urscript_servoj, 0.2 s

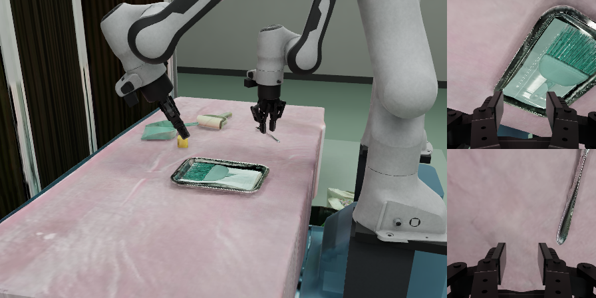R joints -4 4 15 -159 -9 163 13, 376 -173 64, 1 -3 -100, -63 -77 1, 30. L joints 2 19 2 -110 -13 104 -67, 514 238 184, -38 -25 -89, 53 -85 1, 40. Camera 76 1252 582, 28 -88 -38, -95 -30 -1
servoj([-0.0661, 0.0615, 0.2536, -2.7773, -0.1543, 2.8365, 0.2344]) # right
rq_move(164) # right
servoj([0.0399, 0.3288, 0.0358, -1.9115, -0.2338, 1.8133, -1.1659]) # left
rq_move(135) # left

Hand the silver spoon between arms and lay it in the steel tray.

servoj([-0.1421, 0.0241, 0.1791, -2.8440, -0.1225, 2.8836, 0.2416]) # right
rq_move(165) # right
rq_move(136) # left
